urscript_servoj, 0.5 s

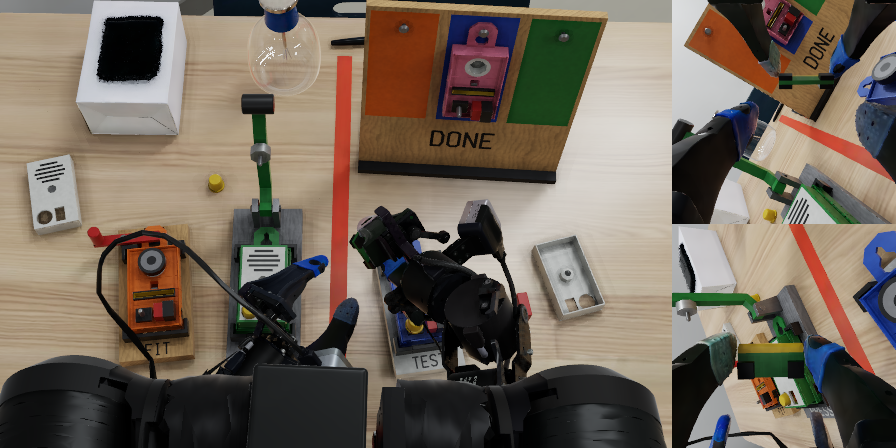R joints -12 -5 1 101 54 -20 -45, 295 -43 125, 65 47 -60, -39 -47 -79, 43. L joints 15 -14 31 76 46 25 -27, 244 -2 128, 79 -61 -1, -37 -46 -81, 63. Camera -99 -8 1012, 42 1 -91, 2 -100 0
servoj([-0.2031, -0.0942, 0.0228, 1.7585, 0.9413, -0.3453, -0.7841]) # right
rq_move(135) # right
servoj([0.2550, -0.2472, 0.5453, 1.3193, 0.7959, 0.4282, -0.4727]) # left
rq_move(78) # left

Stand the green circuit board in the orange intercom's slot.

servoj([-0.2036, -0.0903, 0.0194, 1.7595, 0.9441, -0.3453, -0.7821]) # right
rq_move(255) # right
servoj([0.2148, -0.2026, 0.5463, 1.2791, 0.8153, 0.4141, -0.4594]) # left
rq_move(75) # left
